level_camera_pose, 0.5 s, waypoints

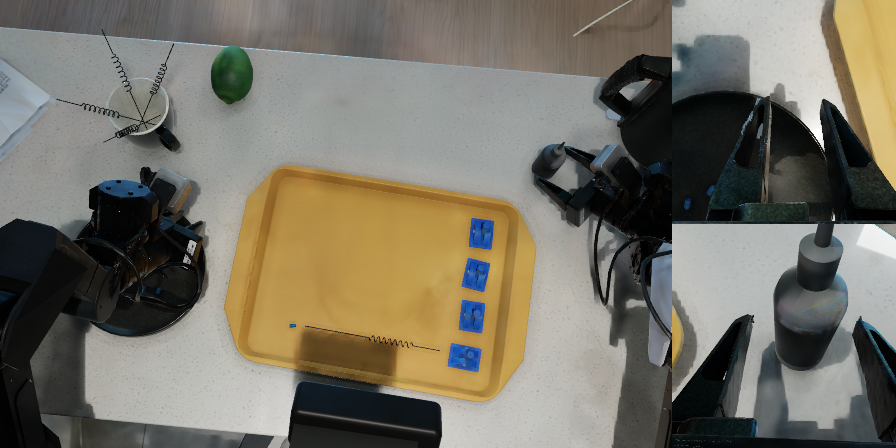R 327 1078 380, -65 37 66, 71 1 70, 59. L -204 1024 284, 32 79 53, 89 -4 -46, 28. Camera 1118, 0 96 26, 100 0 0
R582770345435537566571501570059 L449756321532579553589496454028

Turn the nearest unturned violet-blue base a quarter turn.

R579762328459570559588512547034 L449756321531578554589496454028
